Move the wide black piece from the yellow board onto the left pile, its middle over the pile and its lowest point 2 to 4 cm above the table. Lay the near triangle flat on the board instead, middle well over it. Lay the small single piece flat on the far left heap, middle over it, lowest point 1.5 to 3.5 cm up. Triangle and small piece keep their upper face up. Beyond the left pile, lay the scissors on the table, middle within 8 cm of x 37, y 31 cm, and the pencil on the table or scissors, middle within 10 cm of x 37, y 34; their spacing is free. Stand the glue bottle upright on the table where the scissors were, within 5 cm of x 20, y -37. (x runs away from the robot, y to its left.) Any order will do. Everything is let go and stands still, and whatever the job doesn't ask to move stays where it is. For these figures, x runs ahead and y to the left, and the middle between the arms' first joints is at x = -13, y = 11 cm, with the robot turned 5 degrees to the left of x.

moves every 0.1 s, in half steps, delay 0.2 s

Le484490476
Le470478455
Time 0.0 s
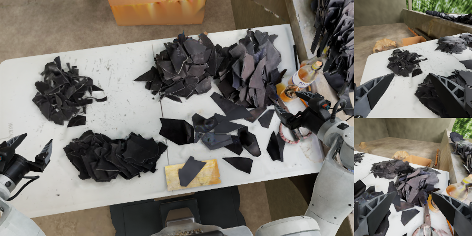C576 R590705316459558570586500550079e586693203 L394704284520558579597501475080e436696185

L500506496e463470446
L502508496e463466446
L502508496e463462450
L503508494e463458452
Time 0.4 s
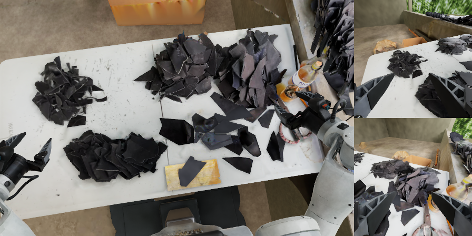C576 R590705316459558570586500550079e586693203 L394703284520557580597501475080e431691178

L503508494e462454456
L503508494e462452460
L502508496e461450464
L502508496e461446468
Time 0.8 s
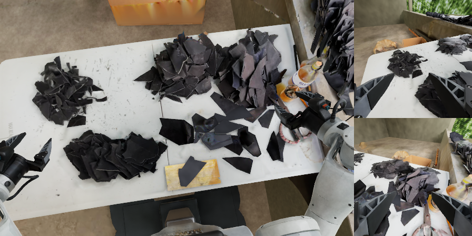C576 R590705316459558570586500550079e586693203 L394703284520557580597501476080e423683168

L502508496e463444472
L501508494e462442474
L501508494e468446481
L501508494
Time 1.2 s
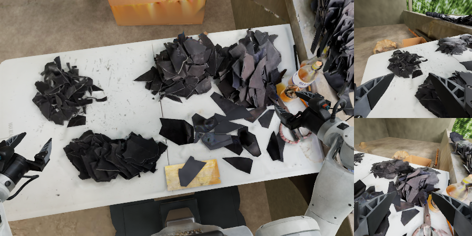C576 R590705316459558570586500550079e586693203 L394703284520557580597501475080e415672162

L498504496
hold
hold
hold
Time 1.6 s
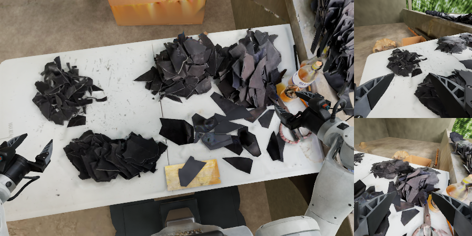C576 R590705316459558570586500550079e586693203 L394704284520558579597501475080e411667160

L523508506494500501492
L547516511490500503492
L587524519483504504500
L608532523477504506500
L626534528475506506500
L632534529473506505500
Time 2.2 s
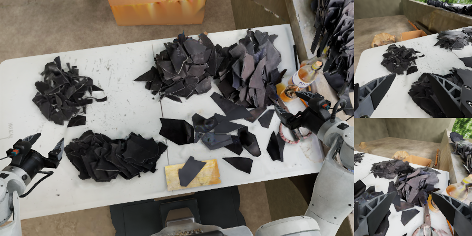C576 R590705316459558570586500550079e586693203 L405709286517567572597501476073e410668163

L638530526475508506500e443494593
L641524522477508506500e414452616
L639536502469510511500e420448643
L652540489462514514500e447472670
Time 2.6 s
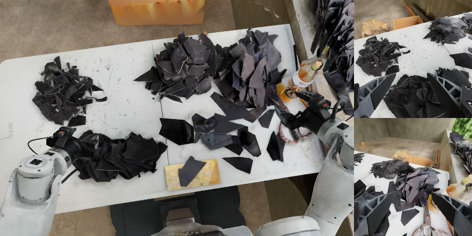C576 R590705316459558570586500550079e586693203 L429716291516579559597499475073e404671178

L655536475462516516500e483498677
L656530467464520519500e521526673
L657520457466524519500e550540666
L658514451470526517500e569536659
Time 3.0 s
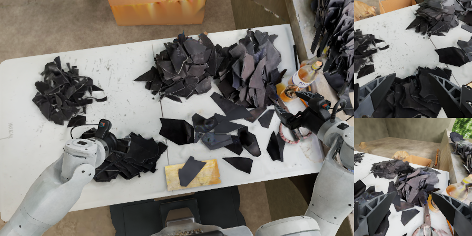C576 R590705316459558570586500550079e586693203 L454722289515590541596497471073e398668202

L650506446474528516500e560490669
L632500447481528512500
L607500450484524517500
L608502444485524515500e593430642
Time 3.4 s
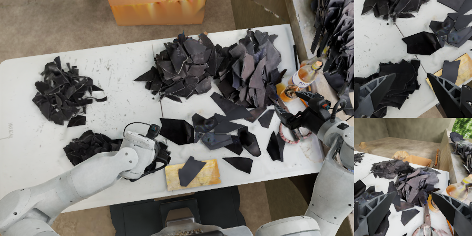C576 R590705316459558570586500550079e586693203 L485726277512598518590497457073e409671232

L595514453486522515500
L589528454487518513500
L568554462489512509500e588500541
L547570474493510507500e568502523
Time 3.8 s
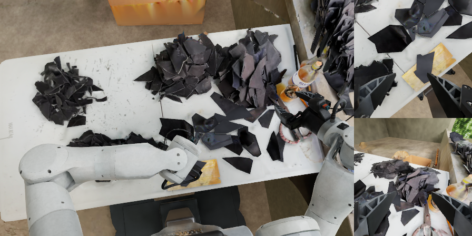C576 R590705316459558570586500550079e586693203 L507728266504600504583499444073e426662257

L517566490497506506500
L504554496
L498532498e510494505
L498510496e507486511
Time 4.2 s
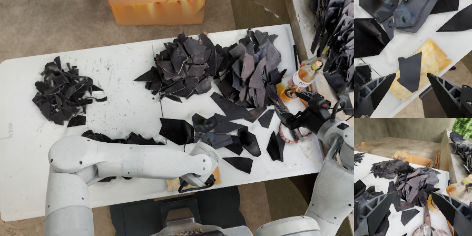C576 R590705316459558570586500550079e586693203 L515740262501600500579499439073e438663261

L498500504
hold
hold
L498502502
